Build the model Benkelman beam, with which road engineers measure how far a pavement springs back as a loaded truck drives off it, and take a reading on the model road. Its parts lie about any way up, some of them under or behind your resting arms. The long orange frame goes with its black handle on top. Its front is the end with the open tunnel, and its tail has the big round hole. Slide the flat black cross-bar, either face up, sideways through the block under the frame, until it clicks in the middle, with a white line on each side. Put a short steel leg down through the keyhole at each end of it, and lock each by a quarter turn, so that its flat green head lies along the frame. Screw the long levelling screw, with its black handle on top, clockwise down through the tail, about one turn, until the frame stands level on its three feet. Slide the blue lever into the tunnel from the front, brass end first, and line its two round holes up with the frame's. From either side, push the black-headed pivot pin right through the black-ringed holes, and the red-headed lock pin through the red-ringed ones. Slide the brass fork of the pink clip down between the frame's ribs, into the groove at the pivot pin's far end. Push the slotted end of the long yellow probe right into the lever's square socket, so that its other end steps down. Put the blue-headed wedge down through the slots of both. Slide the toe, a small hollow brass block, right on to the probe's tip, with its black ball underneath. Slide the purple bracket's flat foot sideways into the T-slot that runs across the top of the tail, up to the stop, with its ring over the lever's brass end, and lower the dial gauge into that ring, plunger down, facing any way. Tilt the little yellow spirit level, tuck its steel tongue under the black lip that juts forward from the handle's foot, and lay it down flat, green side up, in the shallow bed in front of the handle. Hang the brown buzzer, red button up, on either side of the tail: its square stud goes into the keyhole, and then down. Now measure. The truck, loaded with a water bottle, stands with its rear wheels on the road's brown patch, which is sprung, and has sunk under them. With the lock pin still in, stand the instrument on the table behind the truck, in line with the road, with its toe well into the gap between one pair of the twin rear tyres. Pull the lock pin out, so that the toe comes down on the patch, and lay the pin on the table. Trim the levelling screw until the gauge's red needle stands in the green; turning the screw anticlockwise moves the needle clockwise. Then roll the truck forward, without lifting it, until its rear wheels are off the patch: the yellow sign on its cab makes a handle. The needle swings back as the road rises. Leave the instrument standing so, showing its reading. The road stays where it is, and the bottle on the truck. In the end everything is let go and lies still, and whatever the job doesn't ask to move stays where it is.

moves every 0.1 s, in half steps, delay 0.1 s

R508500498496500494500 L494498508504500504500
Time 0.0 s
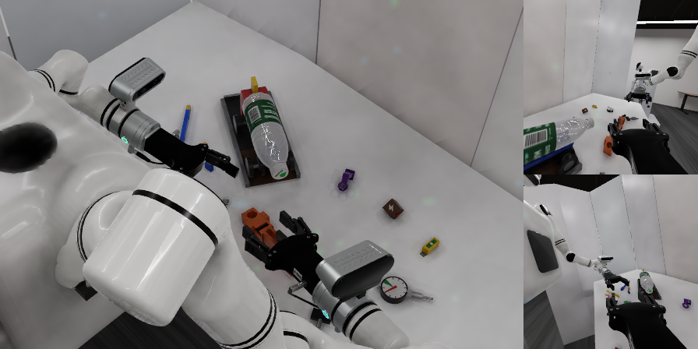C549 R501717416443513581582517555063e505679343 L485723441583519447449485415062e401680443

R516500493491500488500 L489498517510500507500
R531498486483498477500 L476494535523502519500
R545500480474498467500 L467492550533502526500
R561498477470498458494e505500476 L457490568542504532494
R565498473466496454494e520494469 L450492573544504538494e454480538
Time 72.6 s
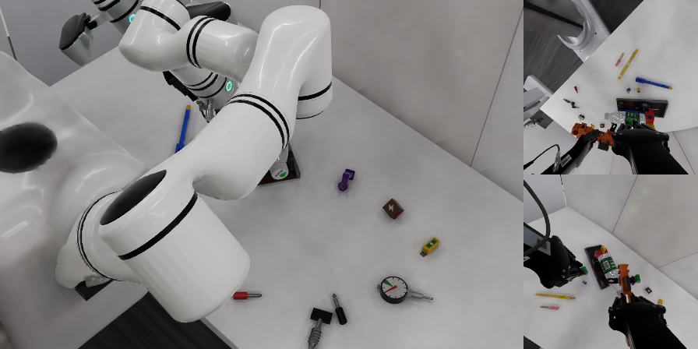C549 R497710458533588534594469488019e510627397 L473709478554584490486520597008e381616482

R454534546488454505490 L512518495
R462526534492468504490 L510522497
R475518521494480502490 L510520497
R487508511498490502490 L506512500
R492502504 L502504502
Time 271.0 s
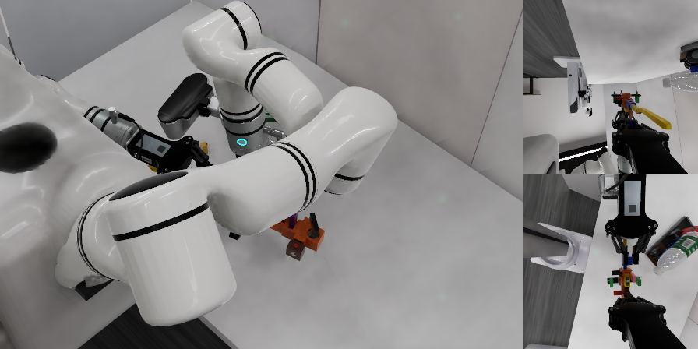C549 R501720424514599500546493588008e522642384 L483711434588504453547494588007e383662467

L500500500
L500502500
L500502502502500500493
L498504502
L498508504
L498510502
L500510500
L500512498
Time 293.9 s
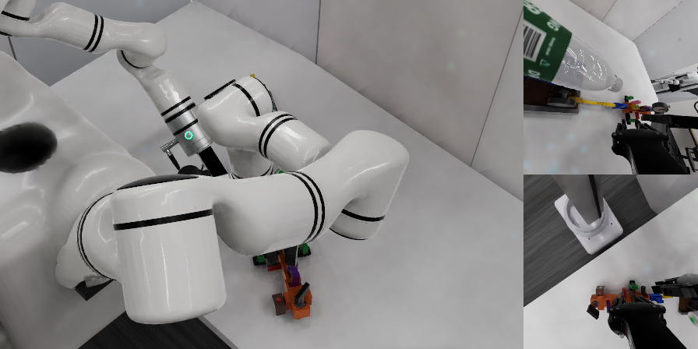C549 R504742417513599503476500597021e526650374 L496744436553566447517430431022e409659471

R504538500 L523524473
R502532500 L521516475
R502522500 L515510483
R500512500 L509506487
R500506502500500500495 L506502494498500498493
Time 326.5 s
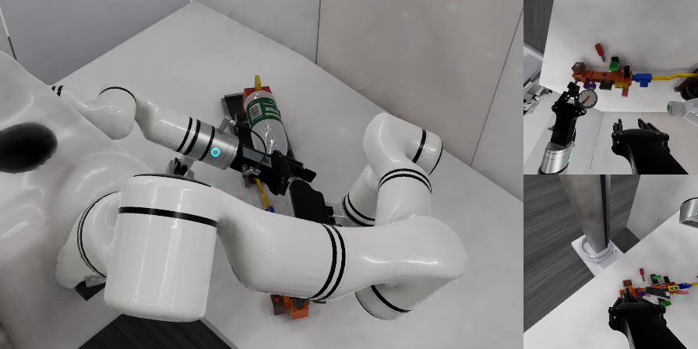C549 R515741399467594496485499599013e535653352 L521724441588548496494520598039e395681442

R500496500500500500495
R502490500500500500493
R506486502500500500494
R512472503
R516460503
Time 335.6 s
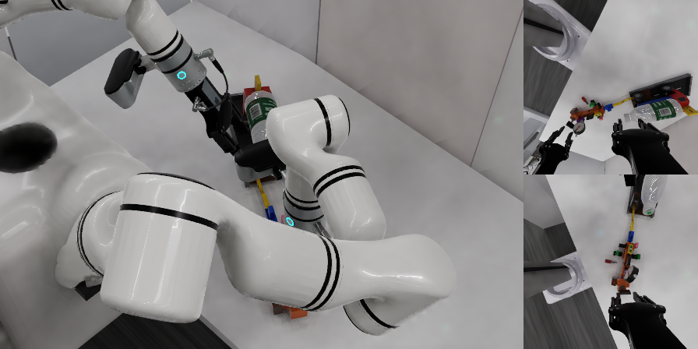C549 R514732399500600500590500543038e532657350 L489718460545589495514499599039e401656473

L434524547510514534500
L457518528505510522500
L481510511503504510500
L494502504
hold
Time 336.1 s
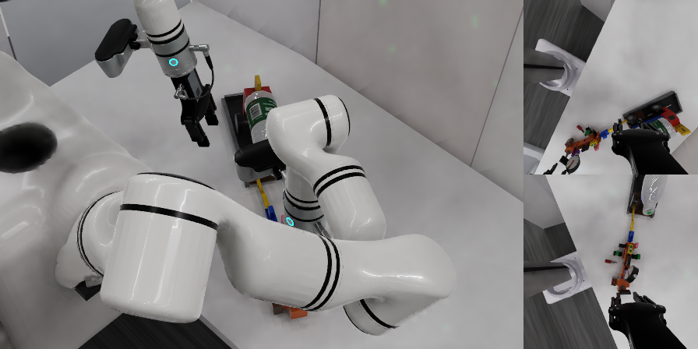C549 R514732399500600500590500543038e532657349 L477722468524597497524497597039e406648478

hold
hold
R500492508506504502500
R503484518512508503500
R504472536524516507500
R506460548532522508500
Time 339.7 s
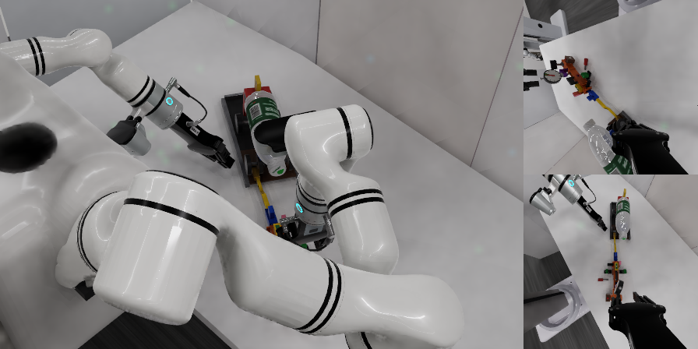C549 R516723409496597524596497527038e532658340 L487747472566575493441558556000e387675452

L522516497
L518510499
L516504499
L512502501
L510500501
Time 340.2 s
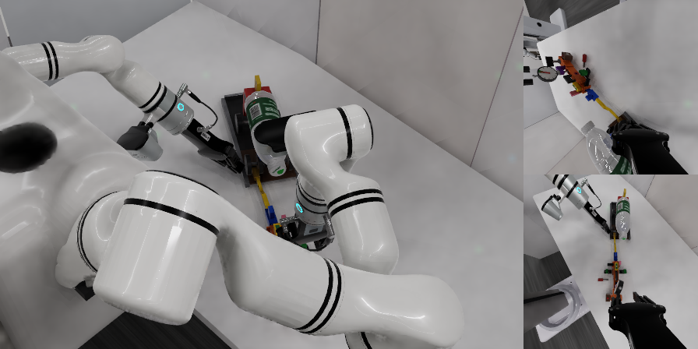C549 R516723409496597524596497527038e532658340 L491750472566575493441558556000e391675452

L506498502
L506498502
L504500502
hold
hold
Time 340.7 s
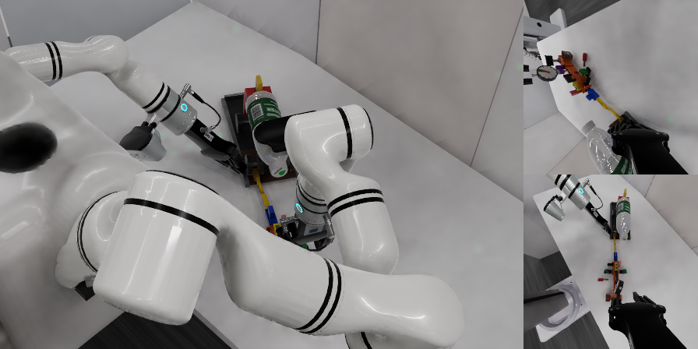C549 R516723409496597524596497527038e532658340 L492750472566575492441558557000e392675453

hold
hold
hold
hold
R499504488500496500500 L494498498
R501510476500492502500 L486498497
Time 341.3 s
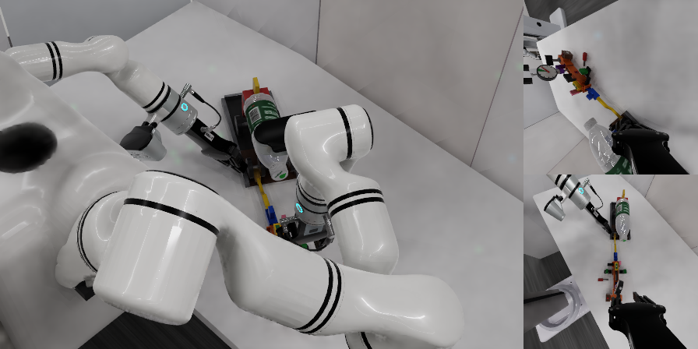C549 R516723409496597524596497528038e532658339 L492750472566574493441558557000e392675453

R503524450500486504508 L472488499
R504532432500480504508 L464480500
R505528438498484504507 L470482502
R506518458498492502500 L476490503
R505508482 L486496503
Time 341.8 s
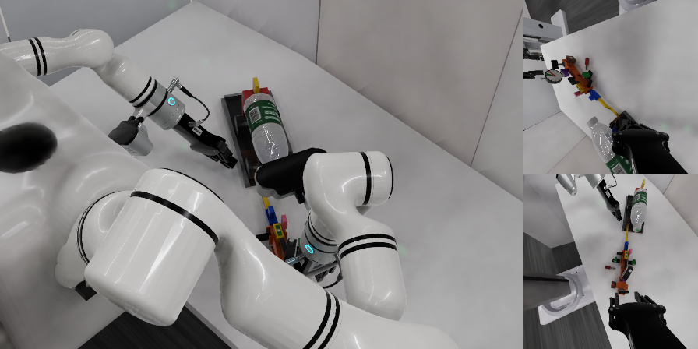C549 R515728398489597523591500542046e531659327 L487746472567574493442558557000e387675452

R504504492 L494500500
hold
hold
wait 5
R500510502
R498518504
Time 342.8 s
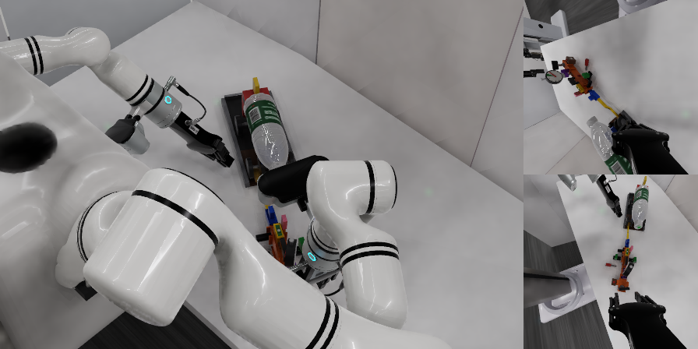C549 R516730395489597523590500543047e530659324 L486746472566574493441558557000e385675452

R494532508500500502496
R493540512
R493536510
R493530510
R494520508
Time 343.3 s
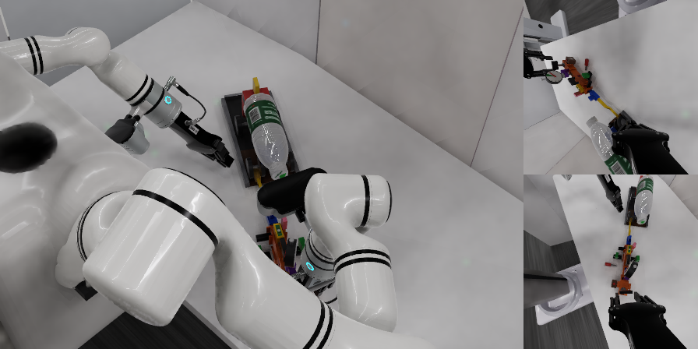C549 R516738397489597523590500543043e528661325 L486746472566575493441558557000e385675452

R494512506
R496506504500500500495
R498504502500500500495
R498502502500500500491
R498502502500500500494
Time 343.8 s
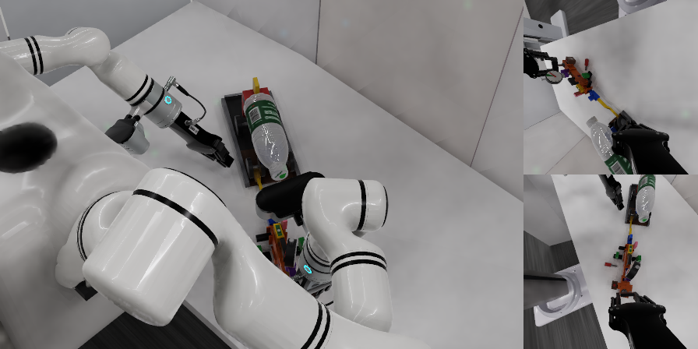C549 R515740398489597523590500543038e527663326 L486746472566575493441558557000e385675452

R496500502500500500463
R496500502502500502466
R498500502502500502469
R498500500500500500469
R500500500500500500469
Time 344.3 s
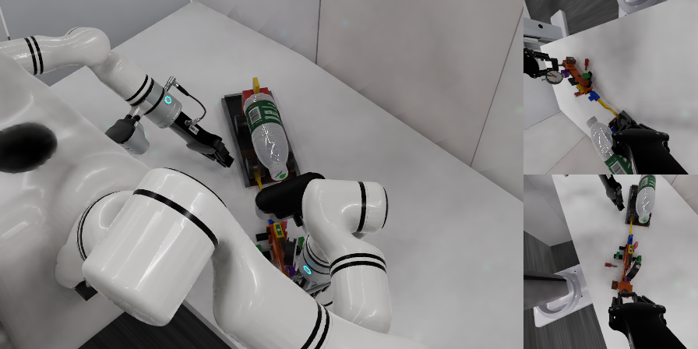C549 R515740398489597523590500543031e527663325 L486746472566575493441558557000e385675452

hold
hold
hold
hold
R500500500500508500490
R500500500500516500490
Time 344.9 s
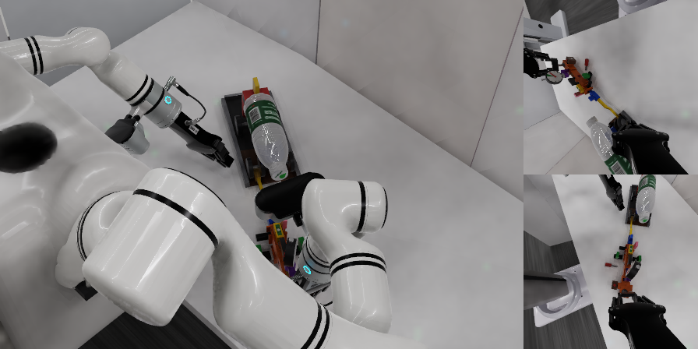C549 R515740398489597523591500542031e526663325 L486746472566575493441558557000e385675452

R498500500500530500490
R498500500498544502490
R496500500498550502490
R496500500500552500490
R494502500500552500490
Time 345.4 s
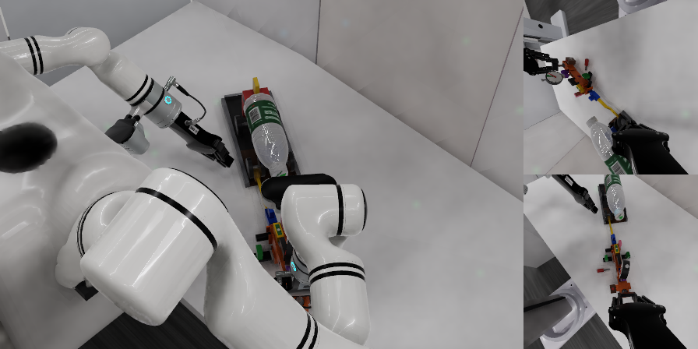C549 R515740398497597525600502507031e520668325 L486746472566575493441558557000e385675452

R494502500498554502490e445540513
R494500500498554502490e443540521
R494500500498556502490
R494500500498554502490
R494500500500554502490
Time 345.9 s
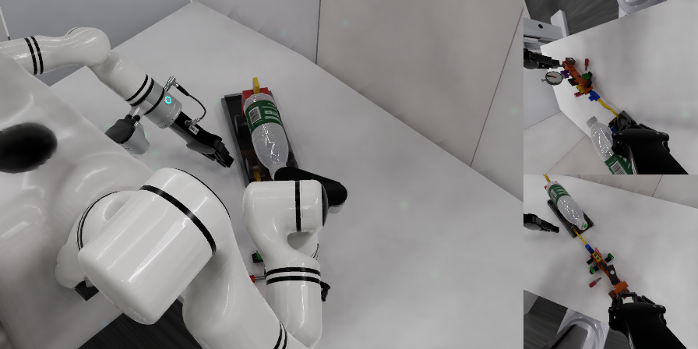C549 R515740398508597523590503457031e509677329 L486746472566575493441558557000e385675452

R494500500500552502490
R494500500498550502490e489508529
R496500502498536502490e511498521
R498500500498518500490
R500502500500508498490
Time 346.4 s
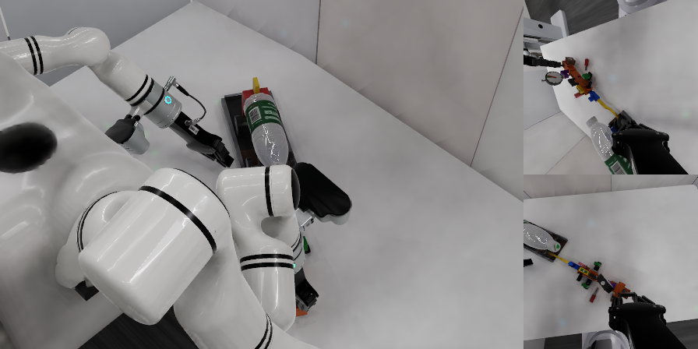C549 R514740398514597518566504425032e504680335 L486746472566575493441558557000e385675452

R500502500
R502500498e508496502
Re510496501
hold
hold
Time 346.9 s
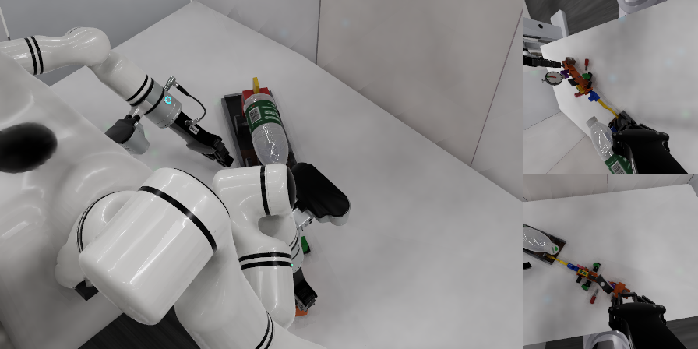C549 R514740398515597518564504423032e504679335 L486746472566575493441558557000e385675452

hold
R500500498498500500514
hold
R500500498500500500505e532486498
Re540482498
R506492502
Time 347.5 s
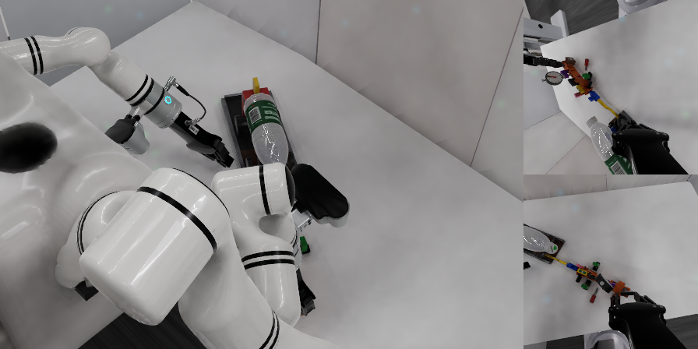C549 R513740398515597517563504423040e507678335 L486746472566575493441558557000e385675452

R498488500
R492472496
R488460493e543478518
R490464497e549474517
R500474492
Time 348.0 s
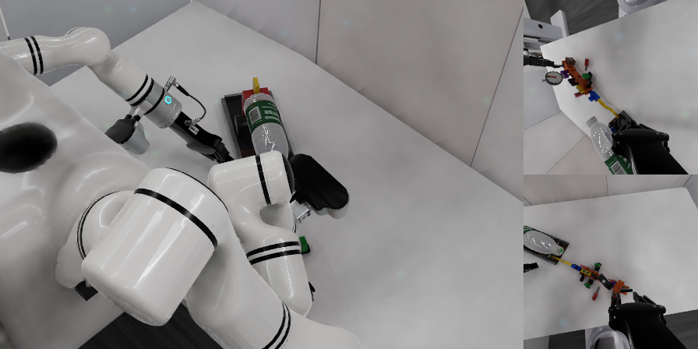C549 R512734398515597518564504423038e512676337 L486746472566575493441558557000e385675452

R502478498496492496500
R504478504494486494500
R513460517491466484500
R519442523487448477500e564444577
R526430535482434469500e571422596
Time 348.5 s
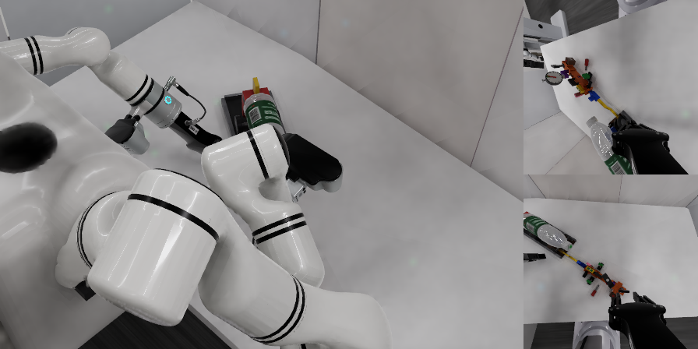C549 R514726399519597516577495437038e518671346 L486746472566575493441558557000e385675452

R536426538478422461500
R536438542474420461500
R538452540470424462500
R538466538466426462500e524404573 L494494502
R536476540466428462500e516404567 L490488503
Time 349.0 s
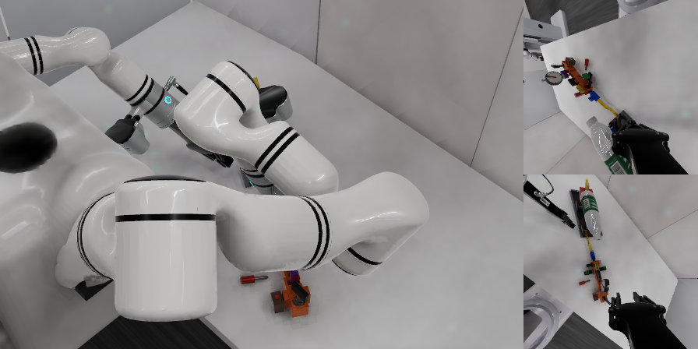C549 R520712409538591514592461507038e528653367 L486746472566575493441558557000e385674452

R538486542462430464500 L478474505
R538494542460432464500 L468462506502500500500
R538510540456436464500 L463450516520510495509
R536526540454438464500 L463444524536520492509
R528540539454442468500 L474438547548526494518
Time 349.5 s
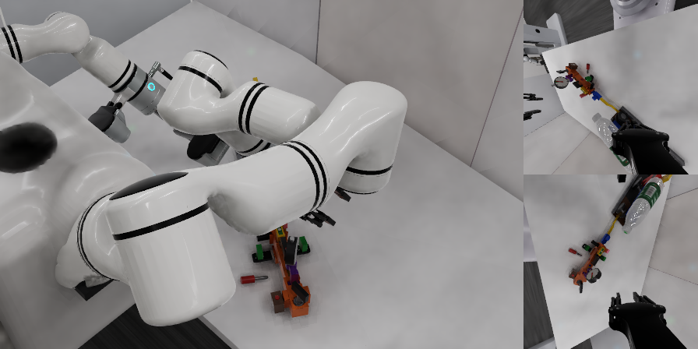C549 R529713420558581512547455576038e526639382 L480736473568573495446554565003e378672452

R528548537456446470500 L489434563554528493513
R521538527471464479500 L508432580556528493519
R515522517483480487500 L516434585554528495513
R512506507494492492500 L533440590548524496516
R508498502e500510496 L541450590542520498510
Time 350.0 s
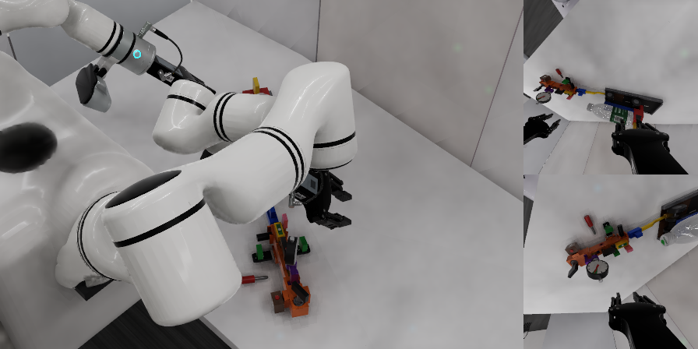C549 R533722426567573513506477597038e517639389 L480720491572568511470517594031e372665458

R510496499504504498500e506512492 L545476564528512499506
R512498495504506500500 L548498544516506497500
R510496495502506500500 L537516518506504498500
R512494497502506498500 L526512505
R510496499 L514508499
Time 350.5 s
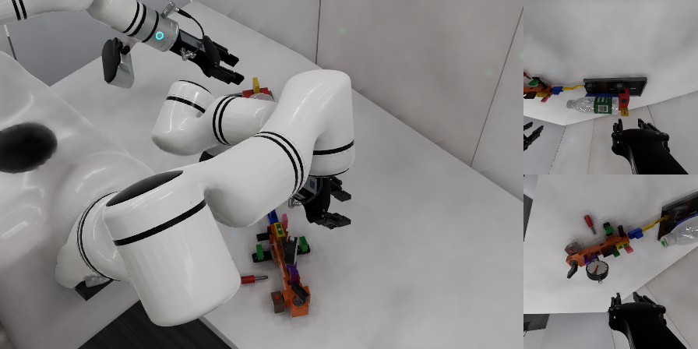C549 R533722427568572513506477597038e517641389 L489718503574565517478500598039e380663465

R506498500 L506502500
hold
hold
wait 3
L508506504
L516510505
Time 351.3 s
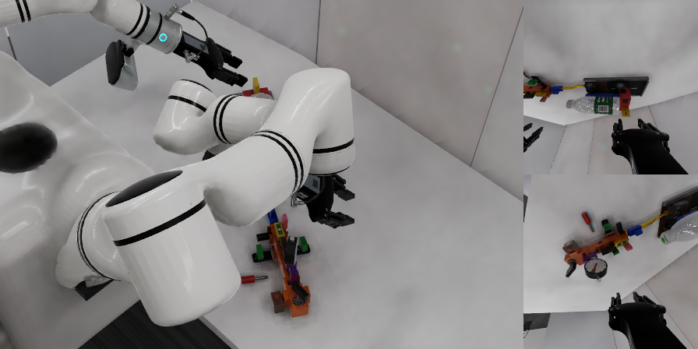C549 R534722427569572512507477597038e517641389 L490719503575564517478500598039e382663465

L528516507500504500500
L536522508
L534522506
L530518500
L520512501
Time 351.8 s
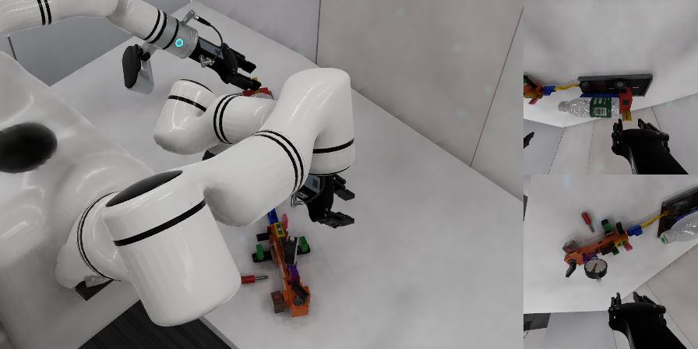C549 R534722427569572512507476597038e517641389 L497724506575565516480500598039e388664466

L514506501
L506502500498500500494
L504502500498500500494
L502502500500500500488
L502500500500500500491
